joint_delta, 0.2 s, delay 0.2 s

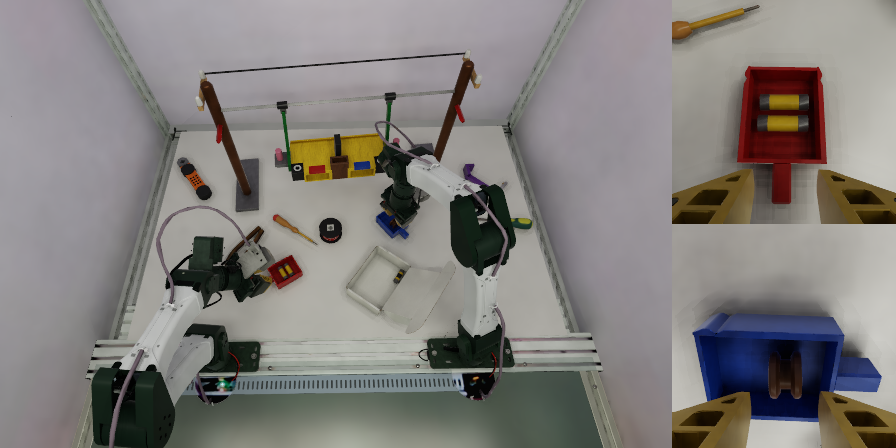R joints 23 117 91 -63 -1 75, 358 -154 52, 0 1 -100, -78 -62 -1, 32. L joints -5 49 22 -35 33 44, 186 199 66, 35 -58 -73, -85 -52 2, 31. Camera -172 10 950, 50 0 -87, -1 -100 -1

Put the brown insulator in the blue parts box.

R507521487524499501501 L500500500500500500501
